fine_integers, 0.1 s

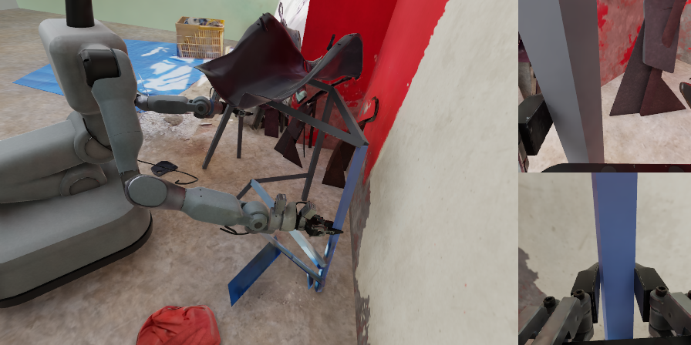R 490 -783 313, 75 -66 -9, -64 -75 17, 26. L 720 71 338, 96 -6 -27, -5 -100 1, 94. Camera -152 -1059 1014, 52 59 -62, 79 -61 9
48980,-78298,31290,18921,-5375,16263,2605,71967,7055,33750,24673,-583,18765,9390

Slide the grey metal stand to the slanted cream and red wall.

48524,-81105,32669,18525,-5505,16278,0,72125,1961,34718,24022,-1378,18619,8959
